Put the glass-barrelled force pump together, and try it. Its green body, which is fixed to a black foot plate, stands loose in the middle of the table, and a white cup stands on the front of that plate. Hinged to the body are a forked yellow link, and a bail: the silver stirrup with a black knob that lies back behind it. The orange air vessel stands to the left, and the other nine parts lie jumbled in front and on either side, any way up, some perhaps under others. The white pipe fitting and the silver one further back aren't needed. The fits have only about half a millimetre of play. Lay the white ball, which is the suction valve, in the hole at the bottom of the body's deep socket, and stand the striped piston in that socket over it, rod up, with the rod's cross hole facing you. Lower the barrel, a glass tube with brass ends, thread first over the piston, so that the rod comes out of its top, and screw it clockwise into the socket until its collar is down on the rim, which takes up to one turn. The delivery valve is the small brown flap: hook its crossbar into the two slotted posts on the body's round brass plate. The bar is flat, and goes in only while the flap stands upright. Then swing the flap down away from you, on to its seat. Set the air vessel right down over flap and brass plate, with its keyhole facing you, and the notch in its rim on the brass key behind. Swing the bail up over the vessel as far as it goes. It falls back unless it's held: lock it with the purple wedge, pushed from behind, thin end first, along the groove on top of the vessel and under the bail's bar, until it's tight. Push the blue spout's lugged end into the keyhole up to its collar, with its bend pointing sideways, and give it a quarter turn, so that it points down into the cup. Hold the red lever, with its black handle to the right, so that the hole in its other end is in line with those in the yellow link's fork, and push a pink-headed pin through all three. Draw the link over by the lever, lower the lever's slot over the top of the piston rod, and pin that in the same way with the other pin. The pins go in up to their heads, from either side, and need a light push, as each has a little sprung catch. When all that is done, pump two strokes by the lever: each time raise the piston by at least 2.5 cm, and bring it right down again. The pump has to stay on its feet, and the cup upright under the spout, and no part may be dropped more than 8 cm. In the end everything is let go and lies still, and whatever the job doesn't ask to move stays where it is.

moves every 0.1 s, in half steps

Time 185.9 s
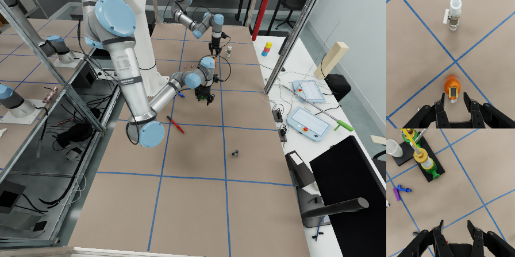C556 R516710447500600500583500444066 L546722611500600500573500432050

L498540499
L498536499
L498528499
L498518499
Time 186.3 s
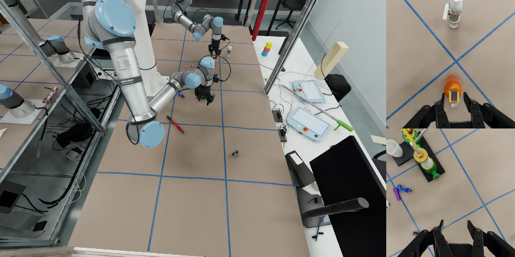C556 R516710447500600500583500444066 L546727611500600500573500432050

L498510499
L498506499
L498504499
hold
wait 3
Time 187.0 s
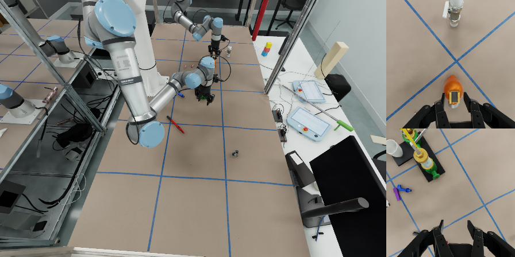C556 R516710447500600500583500444066 L546728611500600500573500432050

L501498498500500500460
L500498500500500500460
L500498500500500500460
hold
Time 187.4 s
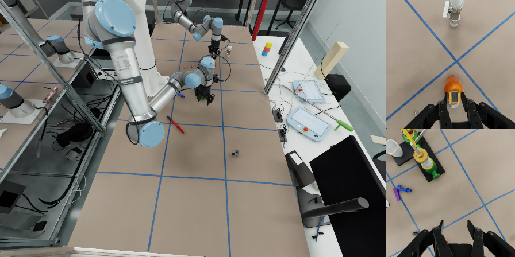C556 R516710447500600500583500444066 L546728611500600500573500432032

L501498498500500500463
L501498498500500500474
L501498498500500500474
L501498498500500500474
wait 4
L500488500
L500476500
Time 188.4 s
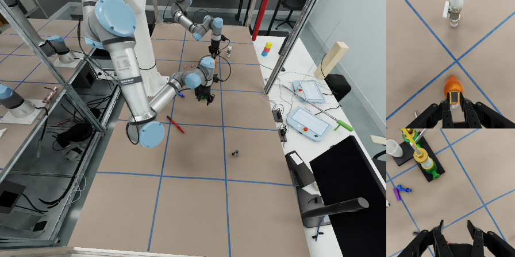C556 R516710447500600500583500444066 L546728610500600500573501432027

L500474500
L502468501
L501462503
L501458503
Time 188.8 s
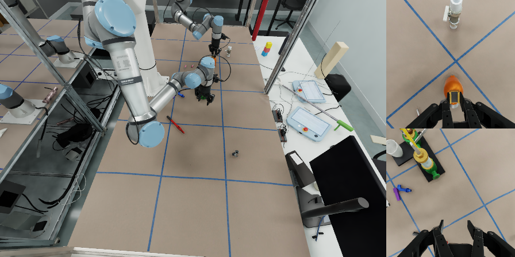C556 R516710447500600500583500444066 L546724610500600500573501432027

L499454502
L500458500
L500470500
L500480500
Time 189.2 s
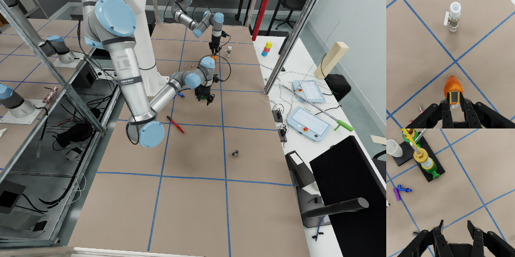C556 R516710447500600500583500444066 L546719610500600500573500432027

L500490500
L500496500
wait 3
L497496486500506500490
L487490447500520500490
